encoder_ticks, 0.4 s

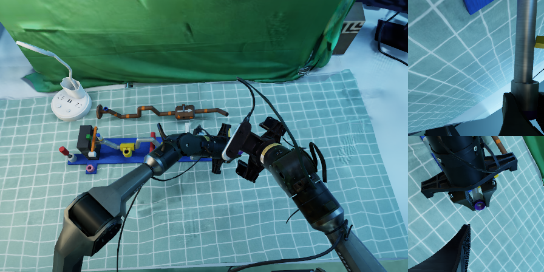R joints 30 76 -75 -12 57 -30, 327 -169 262, 57 10 -82, 73 -52 44, 98. L joints -43 124 -101 -45 34 -74, 375 -151 115, 18 -74 -64, 83 -23 50, 22. Camera 48 -27 902, 43 -3 -90, -3 -100 2
2391,2911,1200,1911,2699,1706,98,1558,3455,895,1540,2436,1202,22

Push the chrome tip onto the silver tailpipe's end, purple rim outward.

2391,2911,1200,1911,2699,1706,99,1559,3456,896,1544,2437,1199,8
